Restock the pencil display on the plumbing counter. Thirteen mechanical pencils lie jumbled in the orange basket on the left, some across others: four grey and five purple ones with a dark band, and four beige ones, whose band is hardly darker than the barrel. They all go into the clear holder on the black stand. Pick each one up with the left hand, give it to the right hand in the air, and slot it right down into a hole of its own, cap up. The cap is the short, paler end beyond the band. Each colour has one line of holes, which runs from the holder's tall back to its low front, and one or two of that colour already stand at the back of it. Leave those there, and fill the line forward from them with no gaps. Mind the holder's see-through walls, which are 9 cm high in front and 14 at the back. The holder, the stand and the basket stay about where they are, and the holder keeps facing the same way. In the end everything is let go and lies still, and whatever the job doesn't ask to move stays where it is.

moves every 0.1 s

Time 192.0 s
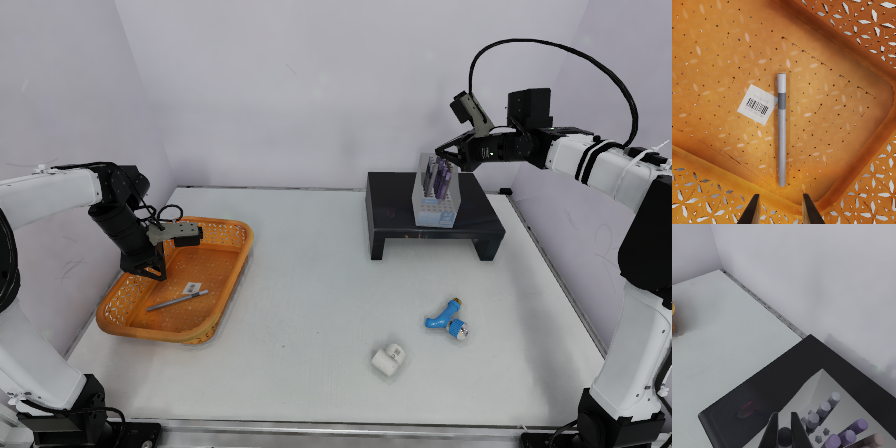C541 R557595423431540560565500576007 L408642370516599506540499408026

hold
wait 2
R500504501499500500494 L500513500
R500508502 L500526500
R500512503497500500494 L500541498
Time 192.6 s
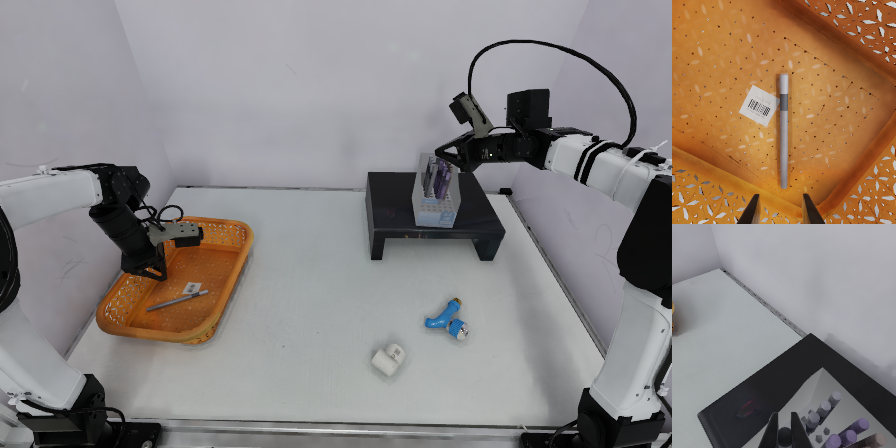C541 R557595423431540560565500576007 L408643370516599506540499408026

R500514504497500500494 L500553496
R500514504 L500549499
R500511503497500500494 L500540503
R500506501 L500530505
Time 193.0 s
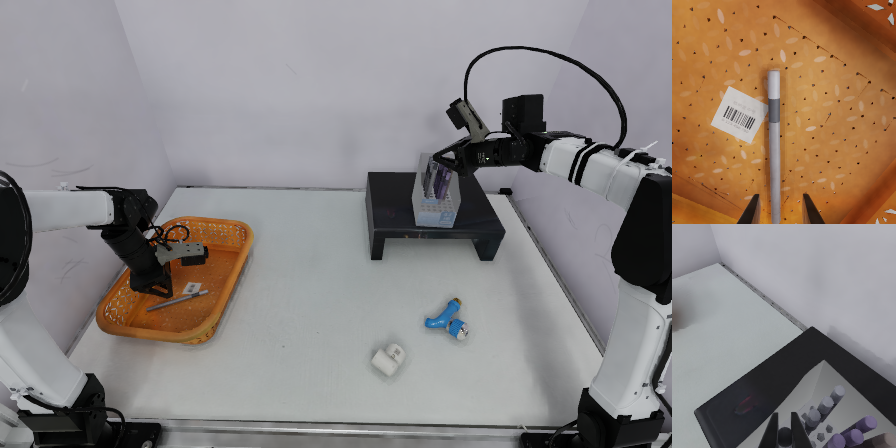C541 R557599424431542559565502576007 L408655368516599504540498408026

R500503501 L501526503
L501526500
L501526498
L500523497
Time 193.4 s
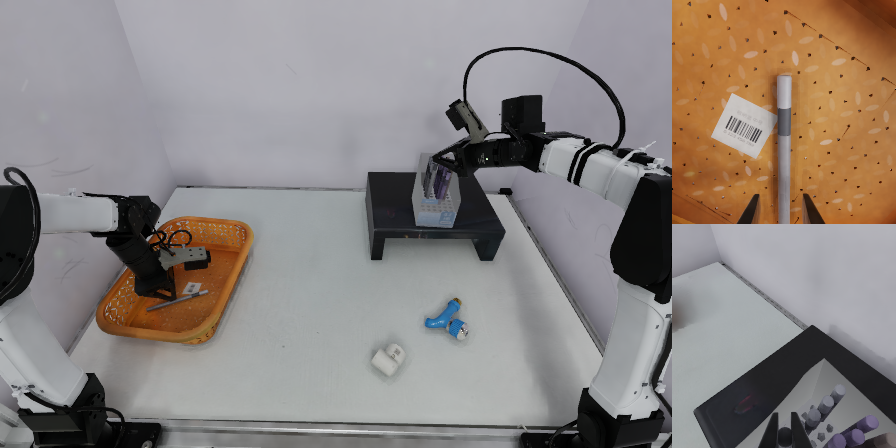C541 R557600425431543558565502576007 L408660370516599506540499408026

L500520496
L501515496
L501513495
L501512494
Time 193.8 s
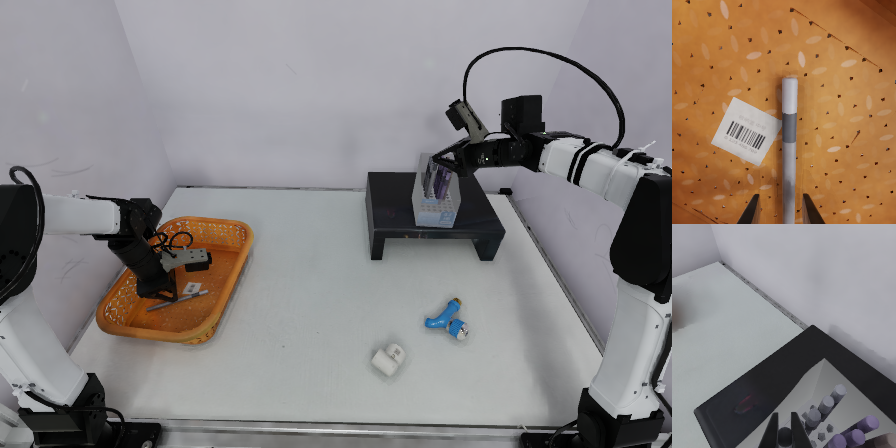C541 R557600425431543558565503576007 L408661370516598508540501408026

L501512493
L501512493
L501512492
L500510493
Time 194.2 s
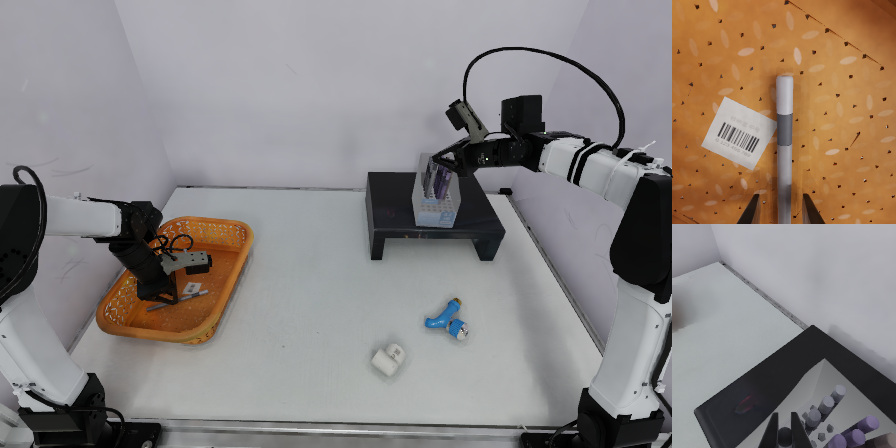C541 R557600425431543558565503576007 L408663369516599506540499408026

L500506496
hold
hold
hold
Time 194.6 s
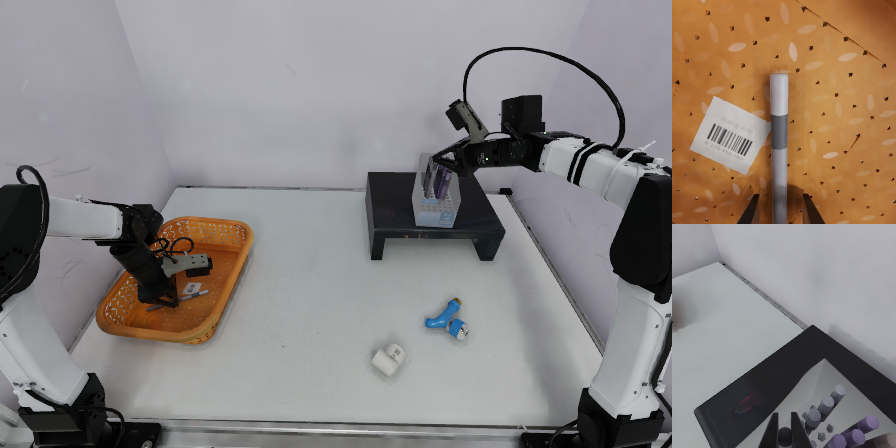C541 R557600425431543558565503576007 L408664369516599506541499409026

hold
hold
R500502500 L500500499500499500475
R500504501 L500500499500499500475
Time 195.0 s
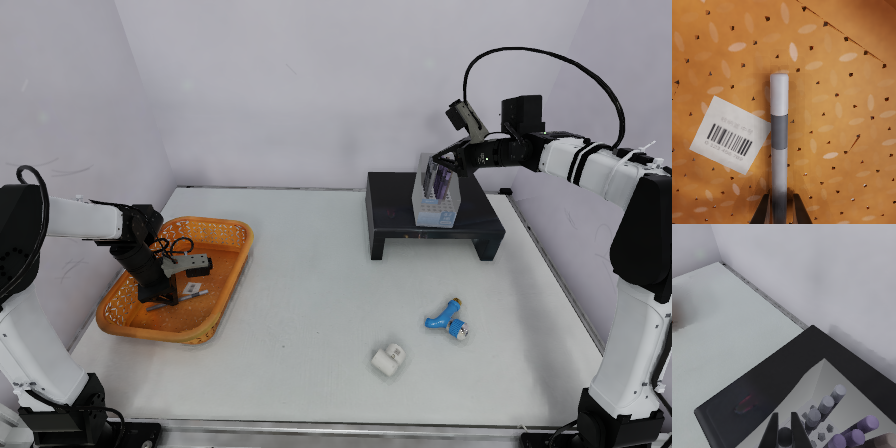C541 R557600425431543558565503576007 L408664369516599506541499409014

R500506501499500500494 L500500500500499500487
R500507502 L499499500500500500494
R500506501 L500483501500500500494
R500504501 L500467501500500500494
